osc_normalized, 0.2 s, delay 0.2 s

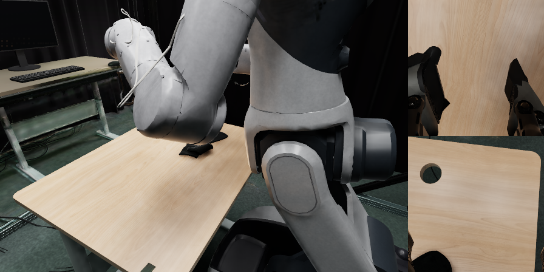R 459 -249 187, 80 10 -60, 13 -99 2, 121. L 334 88 198, 8 -35 -93, -97 -23 0, 54. Camera -130 619 503, 42 -77 -47, -88 -48 1

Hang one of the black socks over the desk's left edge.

[0.000, 0.000, 0.000, 0.000, 0.000, 0.000, -1.00, -0.123, -0.251, -0.178, 0.160, -0.014, -0.284, 0.16]
